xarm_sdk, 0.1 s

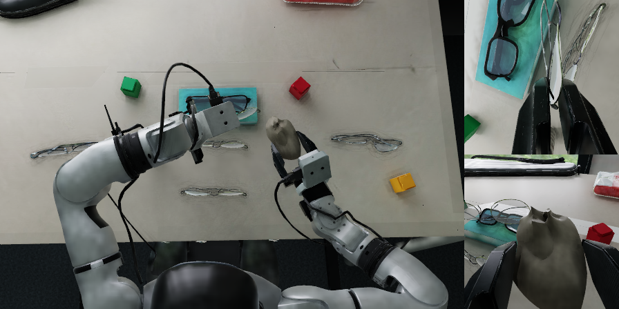R 294 -133 123, 87 44 -21, 45 -89 -2, 52. L 321 30 101, 31 -21 -93, -90 -39 -21, 7. Camera 128 -21 861, 18 -1 -98, 3 -100 1
right.set_servo_cartesian([294.0, -132.5, 122.9, -175.0, -77.9, 21.8])
right.set_gripper_position(544)
left.set_servo_cartesian([321.0, 29.9, 100.9, -167.4, -18.2, -70.4])
left.set_gripper_position(70)

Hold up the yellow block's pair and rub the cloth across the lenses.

right.set_servo_cartesian([292.3, -113.2, 120.0, -180.0, -77.3, 27.0])
right.set_gripper_position(371)
left.set_servo_cartesian([322.8, 27.9, 106.5, -167.3, -19.4, -70.3])
left.set_gripper_position(0)
